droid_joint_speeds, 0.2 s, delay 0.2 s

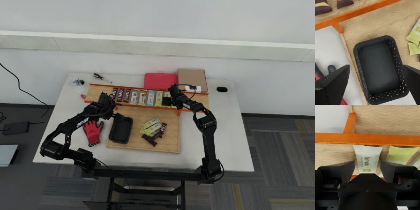R joints 26 128 82 -15 14 22, 475 -152 179, 52 -1 -85, -1 100 -2, 53. L joints -15 83 44 -27 2 6, 300 247 253, 40 -16 -91, -37 -93 0, 64. Camera -164 -39 1213, 51 1 -86, 7 -100 3

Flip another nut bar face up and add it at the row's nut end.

[0.09, -0.29, -0.15, -0.26, 0.03, 0.21, 0.33, 0.00, 0.00, 0.00, 0.00, 0.00, 0.00, 0.18]
